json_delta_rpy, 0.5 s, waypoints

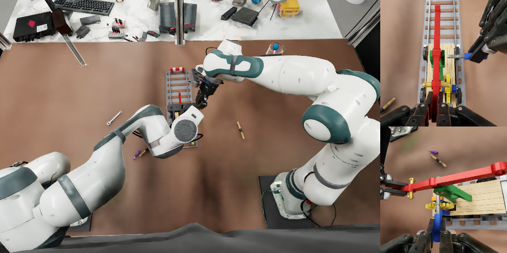R 345 -63 199, -43 41 -80, 89 6 -45, 11. L 260 4 209, 45 4 -89, 6 -100 -1, 10. Camera -154 -9 1117, 41 -2 -91, -3 -100 2

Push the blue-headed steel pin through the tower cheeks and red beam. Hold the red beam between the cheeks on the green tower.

{"right": {"position": {"x": 2.0, "y": 0.1, "z": -0.9}, "rotation": {"roll": -0.1, "pitch": 0.2, "yaw": -0.2}, "grip": 0.00}, "left": {"position": {"x": 1.3, "y": 0.1, "z": -13.1}, "rotation": {"roll": -0.1, "pitch": 0.0, "yaw": 0.0}, "grip": 0.00}}
